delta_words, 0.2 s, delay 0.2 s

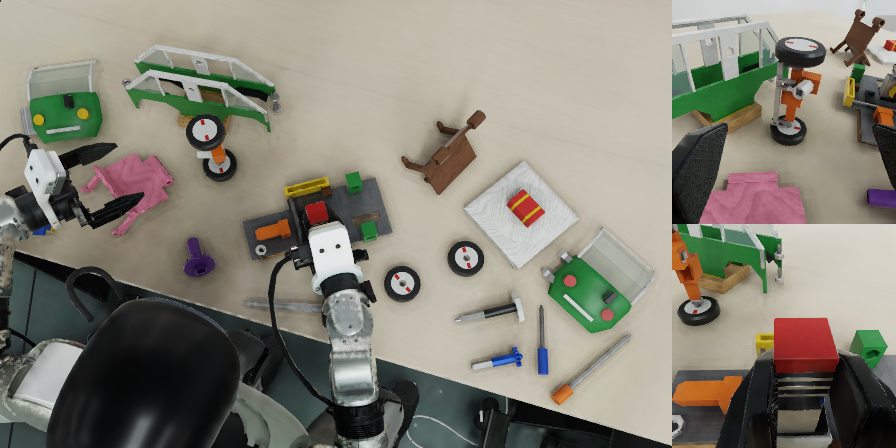R -27 852 280, -26 26 93, 96 -1 27, 26. L -284 804 326, 84 16 51, 53 -9 -84, 82. Camera 928, 0 95 30, 100 0 0

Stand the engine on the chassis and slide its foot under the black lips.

R down 14 near 1 tipaway 0 close 26 L right 0
